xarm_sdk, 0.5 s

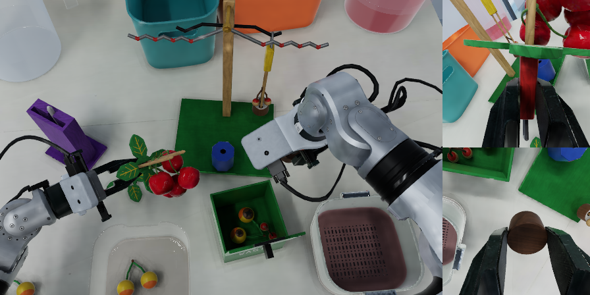R 335 -160 154, 14 10 -99, 92 36 16, 32. L 335 75 138, 43 -89 -13, -81 -32 -49, 12. Camera 80 -32 682, 45 -4 -89, -9 -100 0
right.set_servo_cartesian([334.9, -160.2, 153.8, 170.5, -2.2, 111.7])
right.set_gripper_position(328)
left.set_servo_cartesian([335.4, 74.6, 138.3, -104.9, -59.4, -141.4])
left.set_gripper_position(120)

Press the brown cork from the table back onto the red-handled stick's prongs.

right.set_servo_cartesian([311.7, -97.9, 226.1, 157.8, 0.2, 134.6])
right.set_gripper_position(119)
left.set_servo_cartesian([335.4, 74.7, 138.4, -104.9, -59.4, -141.4])
left.set_gripper_position(0)
